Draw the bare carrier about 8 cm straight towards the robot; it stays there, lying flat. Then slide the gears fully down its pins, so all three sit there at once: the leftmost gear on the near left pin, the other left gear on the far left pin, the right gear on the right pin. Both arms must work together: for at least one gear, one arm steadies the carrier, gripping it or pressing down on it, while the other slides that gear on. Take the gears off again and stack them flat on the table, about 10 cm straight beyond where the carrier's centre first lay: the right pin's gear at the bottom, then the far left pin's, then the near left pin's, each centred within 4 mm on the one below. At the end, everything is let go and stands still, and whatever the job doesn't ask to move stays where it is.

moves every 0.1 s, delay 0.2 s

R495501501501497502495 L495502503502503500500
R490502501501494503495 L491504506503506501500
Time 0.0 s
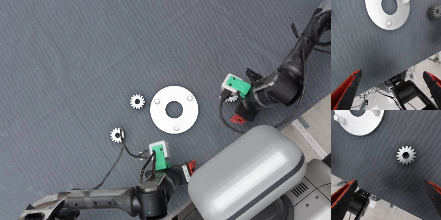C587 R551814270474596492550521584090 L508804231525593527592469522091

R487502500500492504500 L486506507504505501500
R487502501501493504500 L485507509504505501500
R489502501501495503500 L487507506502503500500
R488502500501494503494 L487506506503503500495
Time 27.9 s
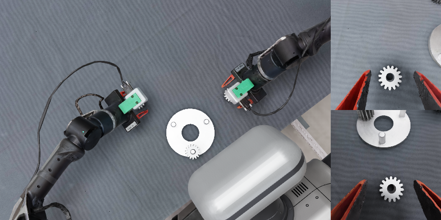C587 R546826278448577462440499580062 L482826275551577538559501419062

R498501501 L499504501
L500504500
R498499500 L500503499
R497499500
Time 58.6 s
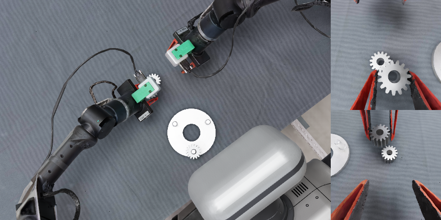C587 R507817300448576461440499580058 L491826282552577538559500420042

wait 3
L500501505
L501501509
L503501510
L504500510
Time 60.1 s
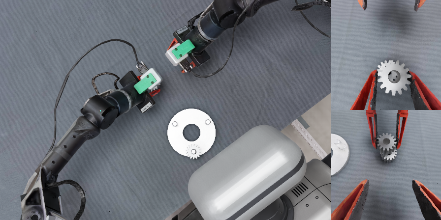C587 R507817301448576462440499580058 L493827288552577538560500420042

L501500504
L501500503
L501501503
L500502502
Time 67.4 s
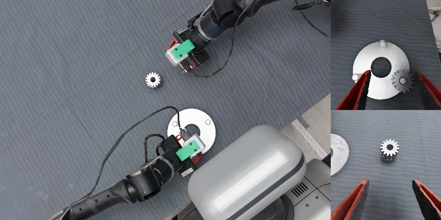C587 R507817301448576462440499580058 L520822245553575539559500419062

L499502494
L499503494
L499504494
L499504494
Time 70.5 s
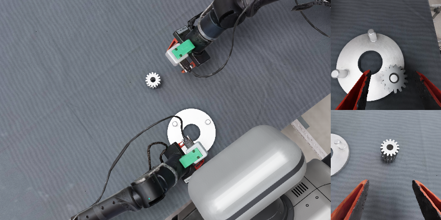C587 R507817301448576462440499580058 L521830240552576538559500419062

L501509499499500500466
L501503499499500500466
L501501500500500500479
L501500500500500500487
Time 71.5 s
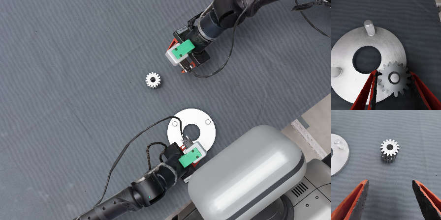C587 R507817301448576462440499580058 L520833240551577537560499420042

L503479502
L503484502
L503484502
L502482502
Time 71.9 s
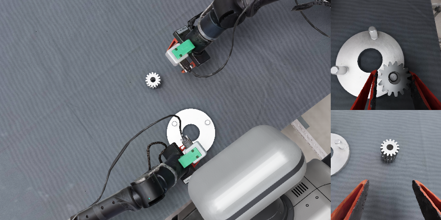C587 R507817301448576462440499580058 L520828240551578537560499420042

L503480503
L501481505
L500482507
L499484509
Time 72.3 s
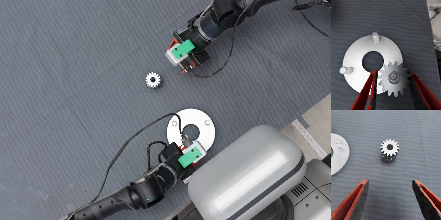C587 R507817301448576462440499580058 L520822241551578537560499420042

L498486510
L496489511
L494491514
L495494512
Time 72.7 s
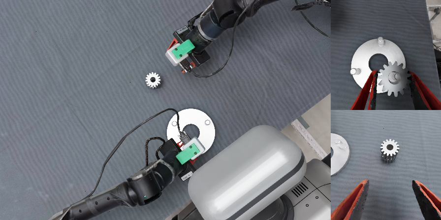C587 R507817301448576462440499580058 L518819244552577537560499420042

L494496512
L495496512
L493496514
L492496515
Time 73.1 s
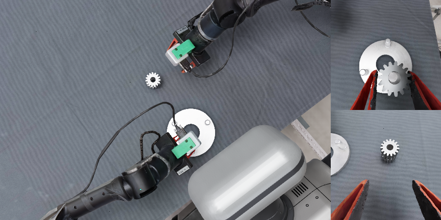C587 R507817301448576462440499580058 L516818247552577537560499420042

L492496515
L496496512
L496496512
L496496512
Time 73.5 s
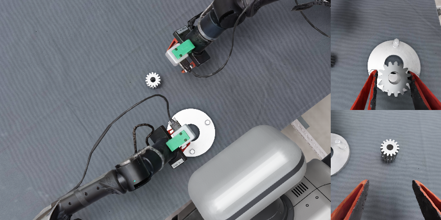C587 R507817301448576462440499580058 L511818252551577537560499420042

L494496514
L493496515
L493496515
L496496512
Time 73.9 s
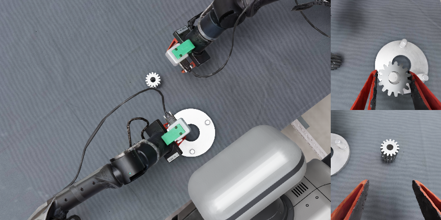C587 R507817301448576462440499580058 L508818256551577537560499420042

L496496512
L495496513
L493496515
L493496515
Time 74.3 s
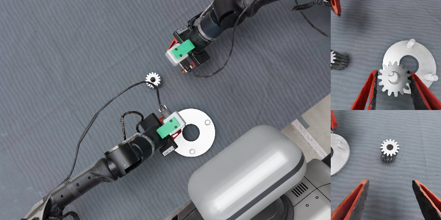C587 R507817301448576462440499580058 L506818260551577537559499420042

L494495515
L497495512
L496495513
L495496514
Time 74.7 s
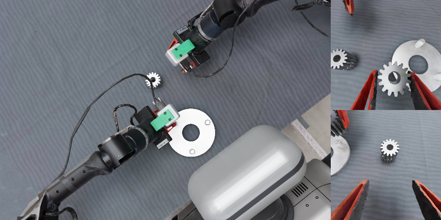C587 R507817301448576462440499580058 L502818265551577537560499420042

L493496516
L493496515
L494495515
L497495512
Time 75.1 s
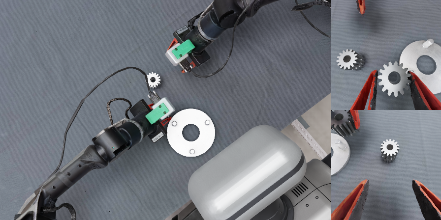C587 R507817301448576462440499580058 L499819269551577537559499420042

L497495512
L498496511
L496496512
L497496511
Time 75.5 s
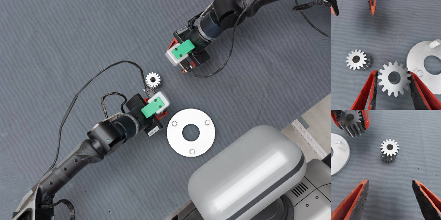C587 R507817301448576462440499580058 L497819272551577537559499420042

L497496511
L498496510
L499496510
L500496508
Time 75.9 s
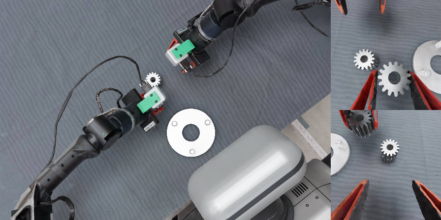C587 R507817301448576462440499580058 L494819275551577537559499420042

L500496507
L500496507
L500496508
L500496508
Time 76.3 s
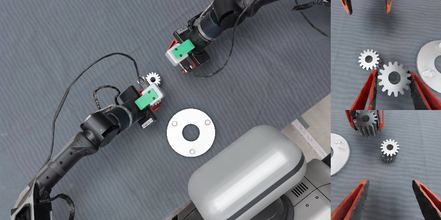C587 R507817301448576462440499580058 L493819277551577537559499420042

L500496507
L500496507
L500496507
L501496507
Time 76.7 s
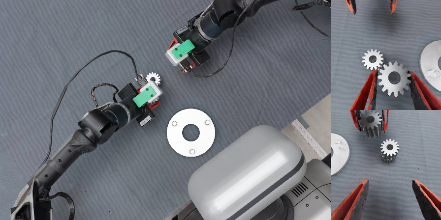C587 R507817301448576462440499580058 L492819278551577537559499420042

L501496507
L500496507
L500496507
L500496507
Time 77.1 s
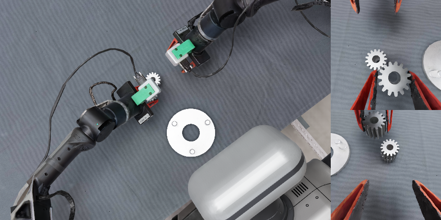C587 R507817301448576462440499580058 L491820280551577537559499420042

L501496506
L502496505
L503496504
L503495503
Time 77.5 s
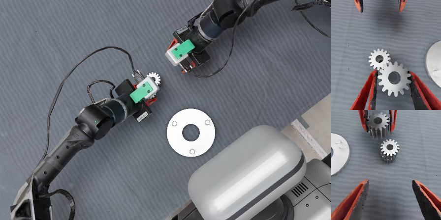C587 R507817301448576462440499580058 L490820281551577537559499420042

L503495503
L503495503
L503495503
L502496503
L502496503
L503495503
L503495503
L503495503
L503496503
L502496503
L502497502
L502497502
L502497502
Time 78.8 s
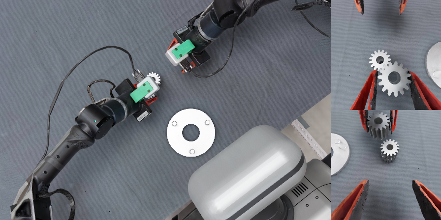C587 R507817301448576462440499580058 L491819281552577538559500419042

L502497502
L502497502
L502497502
L501497502
L501499501
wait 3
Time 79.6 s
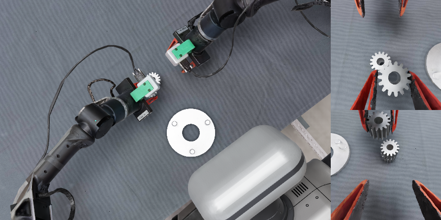C587 R507817301448576462440499580058 L491819282552577538559500419042

L501500505
L502501508
L503501510
L503500510
L503500509
L503500509
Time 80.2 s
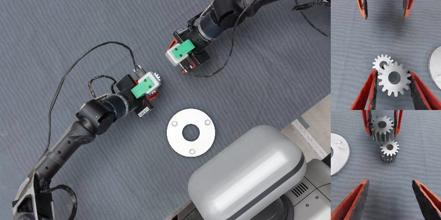C587 R507817301448576462440499580058 L492820285552577538559499419042

L502500508
L502499505
L501500504
L501501505
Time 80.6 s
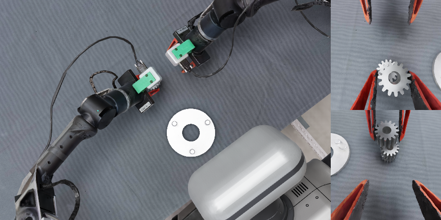C587 R507817301448576462440499580058 L492820287552577538559500419042

L501501505
L502501505
L501501504
L501502503
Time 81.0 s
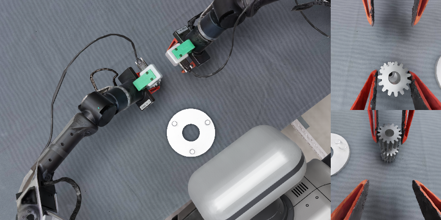C587 R507817301448576462440499580058 L493820289552577538559500419042

L501502502
L501504501
L500505500
L500506499
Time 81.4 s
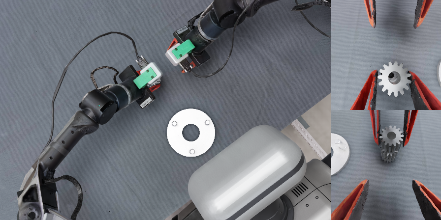C587 R507817301448576462440499580058 L493820290552577538559500419042

L501507499
L501507499
L501506499
L501504500
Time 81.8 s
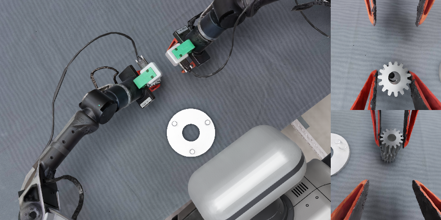C587 R507817301448576462440499580058 L493822290552577538559499419042

L500503500
L500502500
L500502499
L500502499
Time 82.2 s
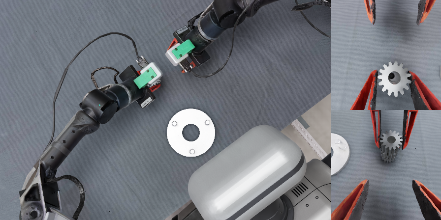C587 R507817301448576462440499580058 L493823290552577538559500419042

L500502499
L500502499
L500502499
L500502499
L500502499
hold
L500501499500500500525
L500501500500500500525
L499501499500500501517
L499502499
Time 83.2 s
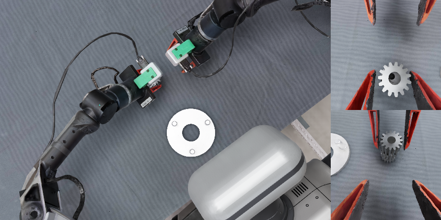C587 R507817301448576462440499580058 L493823291552576538559500419063

L500502498
L500502498
L500502498
L497497496
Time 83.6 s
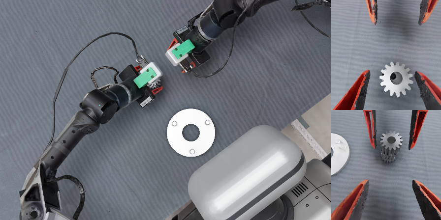C587 R507817301448576462440499580058 L493823291552576539559501420066

L494492493
L492489492
L487487492
L489489493
L489490493
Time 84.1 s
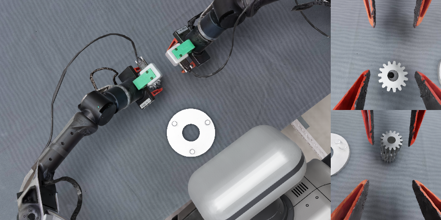C587 R507817301448576462440499580058 L492819289553576539559501419066

L490489492
L489488492
L488488491
L489490492
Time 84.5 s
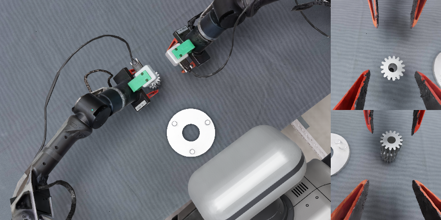C587 R507817301448576462440499580058 L489814287553576539559501419066

L489490492
L489489492
L489488491
L488488491
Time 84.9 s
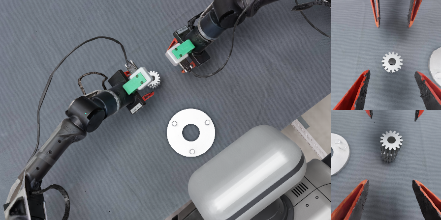C587 R507817301448576462440499580058 L486811286553576539559501419066

L490490492
L492494495
L496498496
L498500496
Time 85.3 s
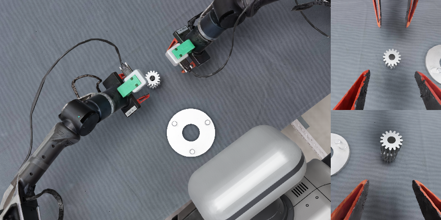C587 R507817301448576462440499580058 L484807284552576539559501420066

L498500496
L498501497
L498501497
L498501497
L498501497
L498501497
L498500498
L499500498
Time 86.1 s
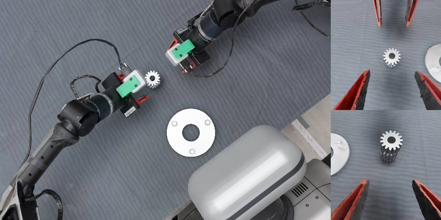C587 R507817301448576462440499580058 L483807283552576539559501419066

L499499499
hold
hold
hold
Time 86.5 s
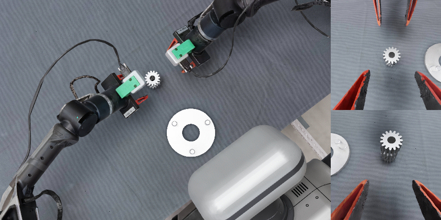C587 R507817301448576462440499580058 L483807283552576539559501420066

hold
hold
hold
hold
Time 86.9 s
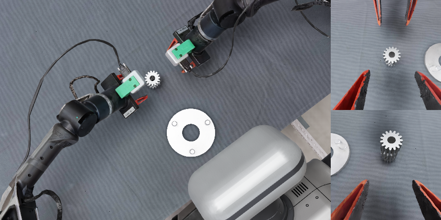C587 R507817301448576462440499580058 L483807283552576539559500420066

hold
hold
hold
hold
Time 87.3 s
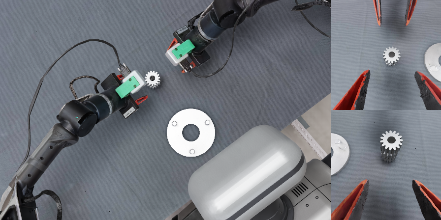C587 R507817301448576462440499580058 L483807283552576539559500419066

hold
hold
hold
hold
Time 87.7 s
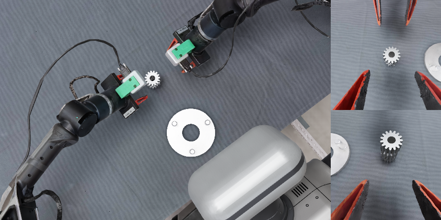C587 R507817301448576462440499580058 L483807283552576539559500419066

done
